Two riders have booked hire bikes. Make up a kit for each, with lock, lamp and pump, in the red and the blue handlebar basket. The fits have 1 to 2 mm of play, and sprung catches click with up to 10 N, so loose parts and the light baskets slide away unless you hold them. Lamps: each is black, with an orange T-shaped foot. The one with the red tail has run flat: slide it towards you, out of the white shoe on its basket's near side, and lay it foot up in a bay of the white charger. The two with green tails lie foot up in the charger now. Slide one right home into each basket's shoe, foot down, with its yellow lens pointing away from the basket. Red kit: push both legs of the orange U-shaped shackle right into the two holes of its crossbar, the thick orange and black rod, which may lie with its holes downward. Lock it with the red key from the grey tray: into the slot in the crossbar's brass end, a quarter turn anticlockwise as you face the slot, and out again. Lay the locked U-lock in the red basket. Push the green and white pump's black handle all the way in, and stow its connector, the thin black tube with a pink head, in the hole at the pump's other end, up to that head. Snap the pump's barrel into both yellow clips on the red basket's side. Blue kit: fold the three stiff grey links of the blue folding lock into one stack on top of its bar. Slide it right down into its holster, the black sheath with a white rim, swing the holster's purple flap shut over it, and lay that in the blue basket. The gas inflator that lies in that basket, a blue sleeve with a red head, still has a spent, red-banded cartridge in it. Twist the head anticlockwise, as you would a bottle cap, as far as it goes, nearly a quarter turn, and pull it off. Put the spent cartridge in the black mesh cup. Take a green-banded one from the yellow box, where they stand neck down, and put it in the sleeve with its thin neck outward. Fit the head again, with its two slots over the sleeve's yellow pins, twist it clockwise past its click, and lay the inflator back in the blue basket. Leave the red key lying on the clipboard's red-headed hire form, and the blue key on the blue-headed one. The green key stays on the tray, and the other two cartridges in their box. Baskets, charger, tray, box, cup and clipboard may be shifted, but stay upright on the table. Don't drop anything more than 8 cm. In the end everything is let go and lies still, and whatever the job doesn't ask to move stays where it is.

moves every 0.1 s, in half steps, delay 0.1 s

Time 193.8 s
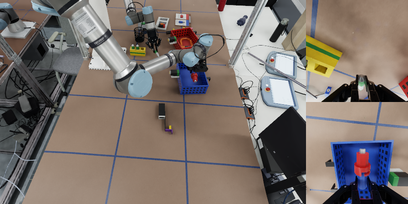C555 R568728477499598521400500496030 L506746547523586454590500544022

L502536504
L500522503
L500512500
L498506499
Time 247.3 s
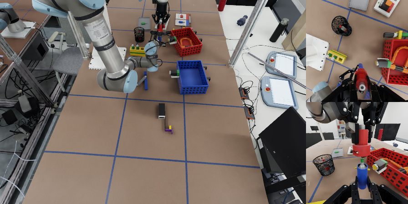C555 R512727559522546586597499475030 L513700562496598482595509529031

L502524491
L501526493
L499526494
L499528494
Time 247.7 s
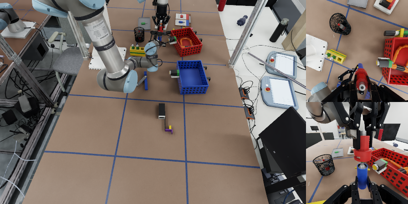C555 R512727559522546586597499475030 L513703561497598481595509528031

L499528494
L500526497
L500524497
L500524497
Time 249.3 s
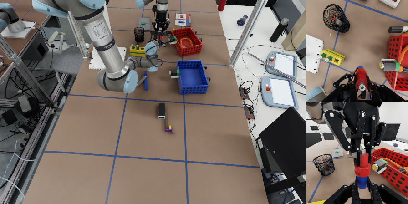C555 R512727559522546586597499475030 L513712559497598481595509528031

hold
L500502500501520496490
L500502500501538493490
L500500500499560489490
L500500500498576486490
L500500500498586483490
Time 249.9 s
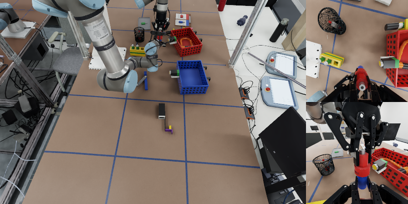C555 R512727559522546586597499475030 L513712559497598481599506512031

L500500500498592483490
L500500500497594482490
L500500500497596482490
L500500500497596482490
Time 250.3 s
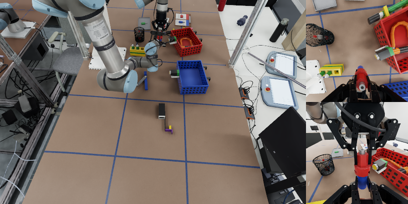C555 R512727559522546586597499475030 L513712559497598482597498474031

L500500500497596482490
L500500500497596482490
L500500500497596482490
L500500500498588483490
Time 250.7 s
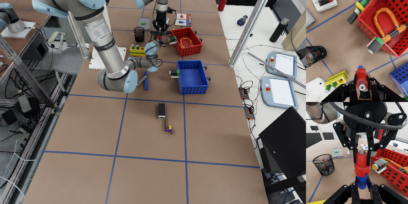C555 R512727559522546586597499475030 L513712559497598481578491438031

L500500500498582483490
L500500500498572486490
L500500500500566487490
L500498500499560489490
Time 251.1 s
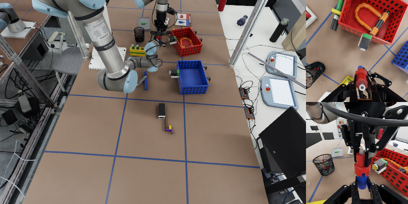C555 R512727559522546586597499475030 L513712559497598481553486416031

L500500500499558489490
L500498500499544492490
L498498499499530494490
L498498499500518497490
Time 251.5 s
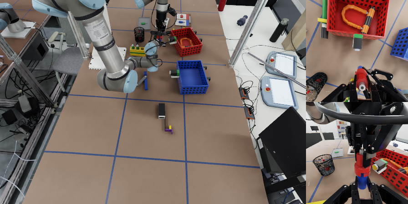C555 R512727559522546586597499475030 L513713560497598482532484407032

L498498499498508499490
hold
hold
hold
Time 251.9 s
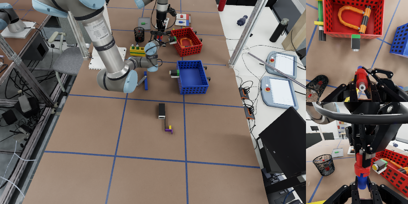C555 R512726559522546586597499475030 L513713560497598482530483406031

hold
hold
L498498499500502500519
L498498499500500500519
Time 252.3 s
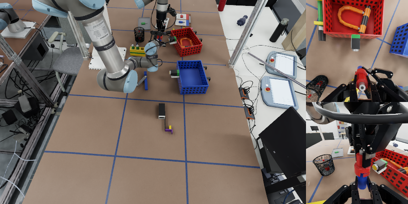C555 R512727559522546586597499475030 L513713560497598481530483406031

L498498499500500500519
L498498499500500500519
L498498499500500500519
R501504498 L500498500500500500505
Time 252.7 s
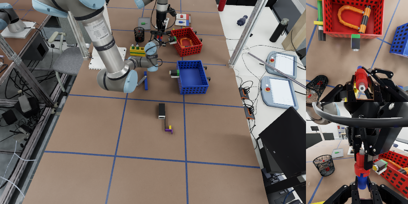C555 R512726559522545586597499476030 L513713560497598481530483406051

R500506497
R500506497
R500506497
R500506497
R500504497
hold
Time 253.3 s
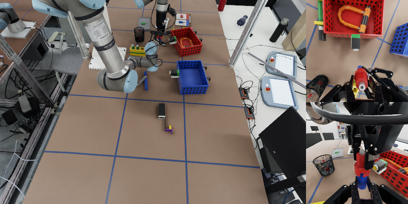C555 R512726559522546586597499475030 L512712560497598481530483406051

hold
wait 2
L502472504
L503444510
R516494470487494507490 L503420515500498500500
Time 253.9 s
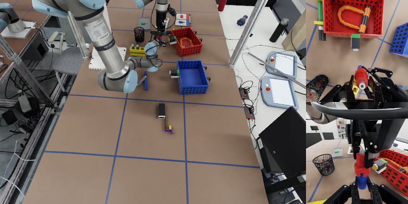C555 R512727559522546586597499475030 L513710560497598481530483406051

R534492438472486513490 L505406519
R563484389449478523490 L503424515
R584480352432472528490 L504448511
R595476325421468532490 L502470507
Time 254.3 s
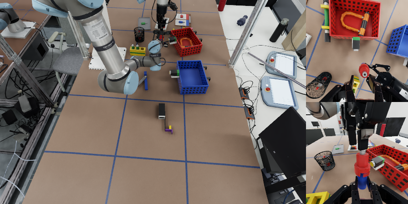C555 R516727551514559579598501482030 L513701562497598481531483406051

R601472312416466535490 L502486504
R598470312417468536490 L500494503
R593466319420468536490
R589464330427470534490
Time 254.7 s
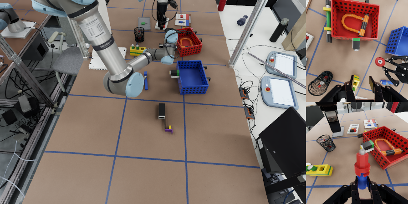C555 R528725529494584553599511494030 L513699562497598481531483406051

R584464337430472534490
R585464335428472532490
R588464332425470533490
R593462319420468536490
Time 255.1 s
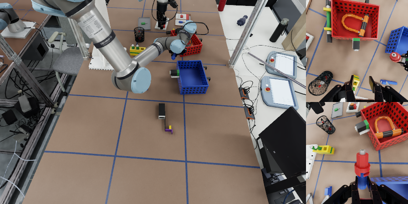C555 R539722509478595524597523500030 L513699562497598481531483406051

R599460308416466538490
R595466313417466536490
R590470319420468536490
R566504363439476528490
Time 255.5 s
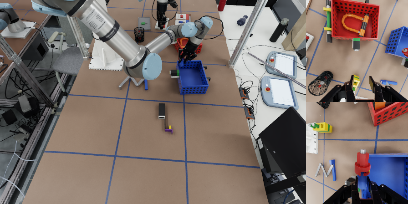C555 R551720486464592487593537503030 L513699562497598481531483406051

R545538405458482520490
R526540444477490513490
R515534471488494506490
R506522489495496503490
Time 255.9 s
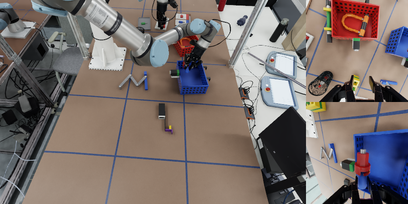C555 R557723475458585469589545502030 L513699562497598481531483406051

R502510497
R502504501
hold
hold
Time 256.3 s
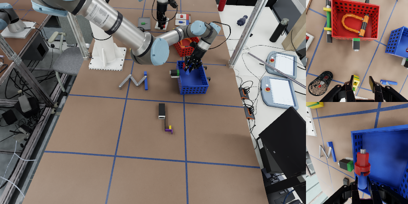C555 R557725474457584467589546503030 L513699562497598481531483406051

hold
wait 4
R497520510
R495540522501496498490
R495566522
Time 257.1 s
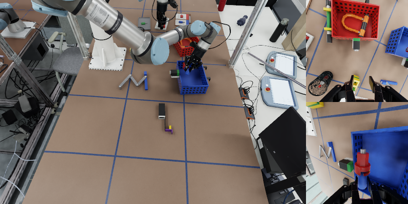C555 R557725475458584467589546503030 L513699562497598481531483406051

R496586518
R497600510
R498606506
R499594502
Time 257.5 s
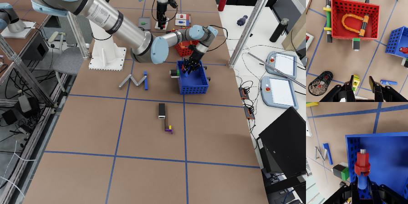C555 R557737478459585467589545505030 L513699562497598481531483406051

R500580500
R498562499
R498548499
R498532499
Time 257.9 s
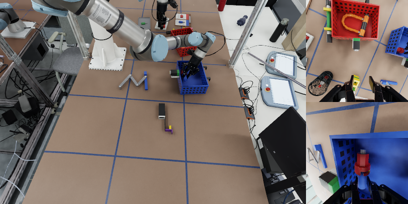C555 R556746478459585467589545505030 L513699562497598481531483406050

R500520500
R500510500
R500506500
hold
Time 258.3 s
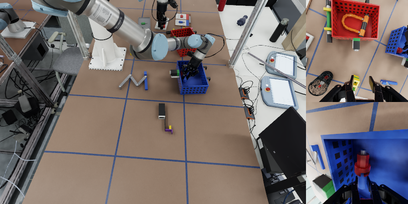C555 R556747478459585467589545505030 L513699562497598481531483406050

hold
hold
hold
R500502500500500500514
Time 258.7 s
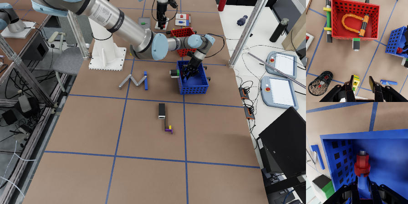C555 R557747478459585467589545505030 L513699562497598481531483406050

R500500500500500500510
R500500500500500500510
R498500499500500500510
R498500499499500502510
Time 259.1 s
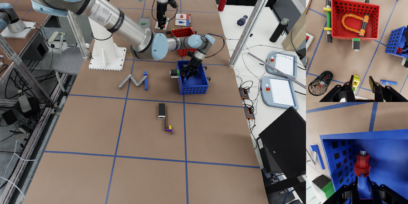C555 R557747478459585467589545505040 L513699562497598481531483406050

hold
hold
hold
hold
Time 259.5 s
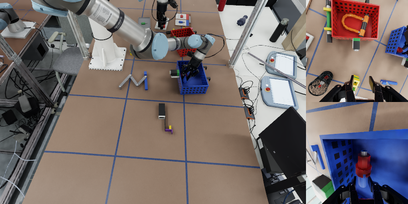C555 R556747477458585467589546505040 L513699562497598481531483406050

hold
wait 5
R509476507
R517450514
R520414516
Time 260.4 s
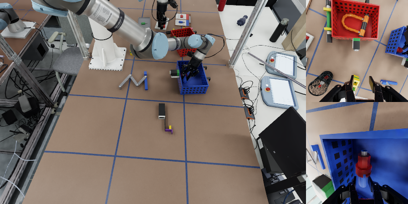C555 R556747478458584466589546505040 L513699562497598481531483406050

R523384516
R510368510505502494500
R492362507506504489500
R453384498515508478500
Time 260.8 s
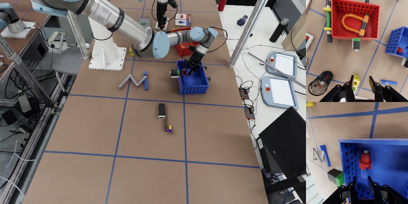C555 R558733481459585467589545505040 L513699562497598481531483406050

R419406492519512469500
R382426488528518458500
R353438483534520448500
R324454483536524445500
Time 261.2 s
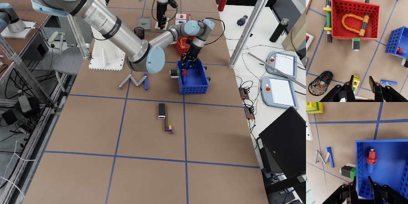C555 R549722480470593477595532504040 L513699562497598481531483406050

R304464482538526443500
R294486482533528449500
R289506483529530457500
R292534482522530469500
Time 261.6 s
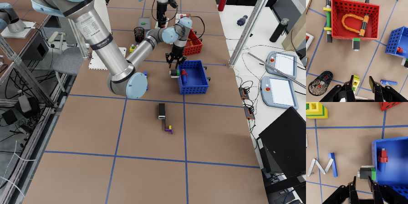C555 R526720478491599493600509496040 L513699562497598481531483406050

R297558482515530478500
R304578482510530487500
R310592482505530494500
R333588485502526497500
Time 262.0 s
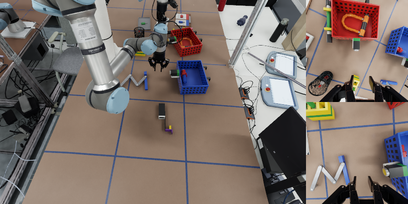C555 R502728476499600499599501484040 L513699562497598481531483406050

R353582485501524498500
R396558489501516498500
R434536493500510500500
R463520496
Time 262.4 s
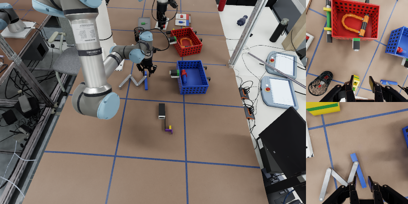C555 R486737475500600500597500476040 L513699562497598481531483406050

R482508496
R491504498
hold
hold
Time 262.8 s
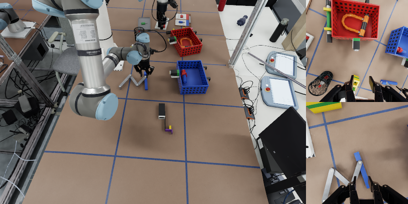C555 R483738475499600500597501475040 L513699562497598481531483406050

hold
hold
hold
R501522508501500498529
R499546517501500498529
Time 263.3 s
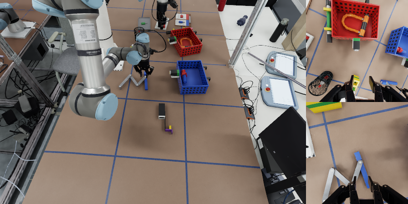C555 R483738475499600500597500474040 L513699562497598481531483406050

R500568516501502498529
R499582514500502500529
R498578509500500500517
R499568504
